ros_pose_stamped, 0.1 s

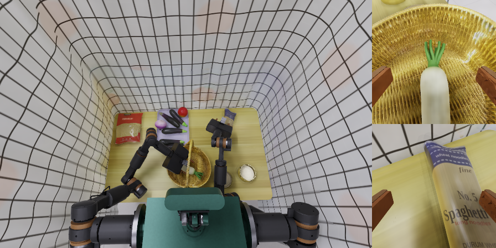R 557 -209 84, 69 -33 -65, -44 -90 -1, 72. L 272 8 112, -33 -65 -69, -89 46 0, 68. Camera 68 19 1155, 41 0 -91, -1 -100 -1
right_pose: {position: {x: 0.5571, y: -0.2094, z: 0.0835}, orientation: {x: 0.883, y: -0.206, z: 0.411, w: 0.092}}
right_gripper: {position: 0.0720}
left_pose: {position: {x: 0.2715, y: 0.0081, z: 0.1125}, orientation: {x: 0.479, y: -0.784, z: 0.207, w: 0.337}}
left_gripper: {position: 0.0680}

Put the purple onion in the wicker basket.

right_pose: {position: {x: 0.5570, y: -0.2093, z: 0.0835}, orientation: {x: 0.883, y: -0.206, z: 0.411, w: 0.092}}
left_pose: {position: {x: 0.2735, y: 0.0101, z: 0.1208}, orientation: {x: 0.479, y: -0.784, z: 0.207, w: 0.337}}
left_gripper: {position: 0.0720}
